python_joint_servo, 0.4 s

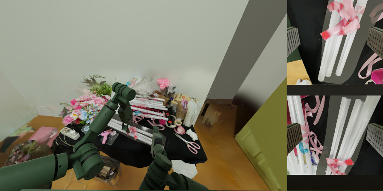R joints 118 -117 22 91 -28 -108 -23, 485 -65 123, 71 -1 -70, -69 13 -71, 85. L joints -137 -125 117 -73 1 120 -122, 553 102 147, 11 -9 -99, 98 -18 12, 85. Torso joints 98. Base. Head 0 32. Camera 106 2 696, 85 0 -53, 0 -100 0
right.servo_j([2.064, -2.035, 0.385, 1.592, -0.481, -1.891, -0.407])
right.gripper.move(0.085)
left.servo_j([-2.386, -2.182, 2.049, -1.268, 0.024, 2.098, -2.124])
left.gripper.move(0.085)
torso.move(0.098)
base.move(0.000, 0.000, 0.000)
head.move(0.000, 0.555)

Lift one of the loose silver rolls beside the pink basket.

base.move(0.020, 0.000, -0.002)
